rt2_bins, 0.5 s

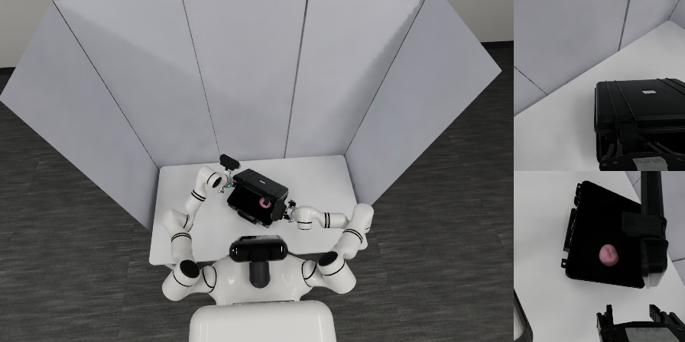R 353 -164 213, 47 6 -88, 82 -41 41, 60. L 469 87 290, 35 -24 -91, -55 -84 1, 22. Camera -132 10 1512, 48 -2 -88, -5 -100 0

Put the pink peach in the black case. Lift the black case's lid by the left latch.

0 128 128 128 128 128 128 0 114 137 111 126 125 128 255
